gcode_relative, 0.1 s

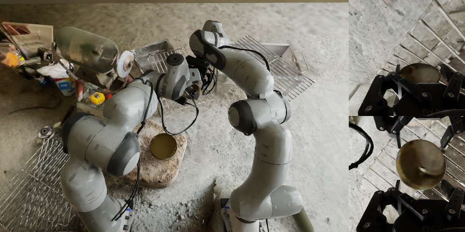R 614 -106 240, -39 21 -90, 57 82 -6, 88. L 547 -57 243, 18 -19 -97, 57 82 -6, 88. Camera -103 29 1158, 50 -2 -87, -2 -100 1

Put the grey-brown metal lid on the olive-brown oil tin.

T1 G91 G1 X-0.3 Y0.7 Z3.5
T2 G91 G1 X0.3 Y-0.1 Z2.9
